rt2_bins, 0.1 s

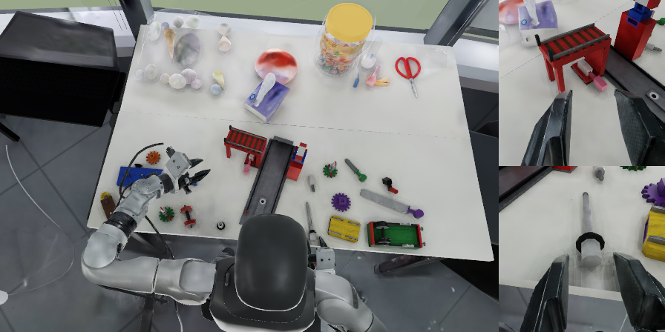R 154 -150 15, 92 16 -35, 17 -98 0, 34. L 297 178 159, 62 -69 -38, -74 -67 1, 31. Camera -41 37 993, 39 2 -92, 9 -100 2

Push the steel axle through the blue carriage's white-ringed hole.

0 129 128 128 128 128 128 158 128 128 128 128 128 128 160
